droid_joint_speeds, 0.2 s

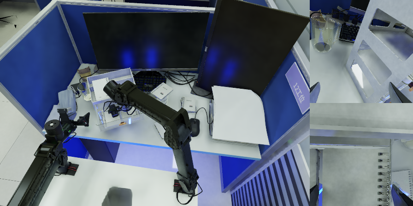R joints 59 107 104 -68 19 26, 271 25 186, 41 9 -91, 47 -88 12, 88. L joints 1 2 3 -10 10 -18, 240 274 128, 96 -17 -22, -9 -93 36, 89. Camera -257 -193 929, 62 10 -78, 15 -99 0

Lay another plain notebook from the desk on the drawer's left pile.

[0.01, 0.12, 0.64, -0.53, 0.00, 0.01, 0.00, 0.00, 0.00, 0.00, 0.00, 0.00, 0.00, 0.00]
